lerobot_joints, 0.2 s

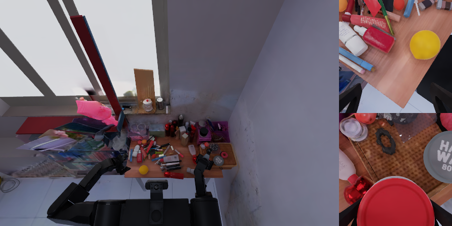R joints -4 9 1 -112 10 -34 89, 378 -318 126, 46 -32 -83, -56 -83 0, 72. L joints 12 -61 -28 104 55 -29 -48, 356 280 133, 33 -47 -82, -82 -57 0, 85. Camera -74 -65 1241, 64 1 -77, -1 -100 -2
{"right_j1.pos": -4.2, "right_j2.pos": 9.0, "right_j3.pos": 1.2, "right_j4.pos": -112.4, "right_j5.pos": 9.9, "right_j6.pos": -34.5, "right_j7.pos": 88.6, "right_grip.pos": 72, "left_j1.pos": 11.8, "left_j2.pos": -61.3, "left_j3.pos": -28.4, "left_j4.pos": 103.9, "left_j5.pos": 55.3, "left_j6.pos": -29.3, "left_j7.pos": -47.9, "left_grip.pos": 85}

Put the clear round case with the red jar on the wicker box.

{"right_j1.pos": -6.1, "right_j2.pos": 8.2, "right_j3.pos": -0.5, "right_j4.pos": -108.3, "right_j5.pos": 11.1, "right_j6.pos": -36.1, "right_j7.pos": 86.6, "right_grip.pos": 61, "left_j1.pos": 11.8, "left_j2.pos": -61.3, "left_j3.pos": -28.4, "left_j4.pos": 103.9, "left_j5.pos": 55.3, "left_j6.pos": -29.3, "left_j7.pos": -47.9, "left_grip.pos": 86}
